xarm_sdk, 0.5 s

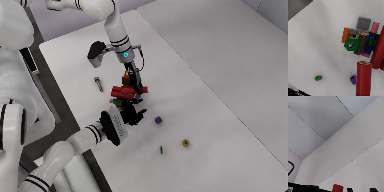R 341 -133 212, 90 26 -35, -4 -75 -66, 32. L 379 -60 200, 14 -33 -93, 53 82 -21, 23. Camera 115 -540 935, 29 50 -82, 86 -51 0
right.set_servo_cartesian([340.9, -133.0, 211.9, -118.2, -42.0, -54.0])
right.set_gripper_position(425)
left.set_servo_cartesian([378.7, -60.1, 200.0, -167.1, 16.9, 151.0])
left.set_gripper_position(315)

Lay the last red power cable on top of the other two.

right.set_servo_cartesian([340.6, -133.2, 211.7, -118.2, -42.0, -53.9])
right.set_gripper_position(409)
left.set_servo_cartesian([365.1, -18.7, 177.3, -176.4, 11.2, 140.1])
left.set_gripper_position(151)
